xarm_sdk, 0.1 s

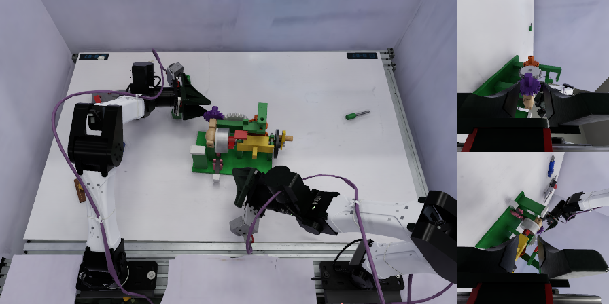R 226 -5 130, 40 77 -50, 11 50 86, 39. L 462 91 118, 16 -97 -20, 1 -20 98, 49. Camera -155 3 955, 48 2 -88, 0 -100 -2
right.set_servo_cartesian([226.0, -4.6, 130.2, 120.2, 6.9, 156.3])
right.set_gripper_position(397)
left.set_servo_cartesian([462.2, 90.9, 118.4, 101.3, -1.3, 9.1])
left.set_gripper_position(497)

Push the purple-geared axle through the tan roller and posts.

right.set_servo_cartesian([226.0, -4.6, 130.2, 120.2, 6.9, 156.2])
right.set_gripper_position(402)
left.set_servo_cartesian([472.4, 93.0, 131.1, 102.5, -4.4, 10.6])
left.set_gripper_position(501)
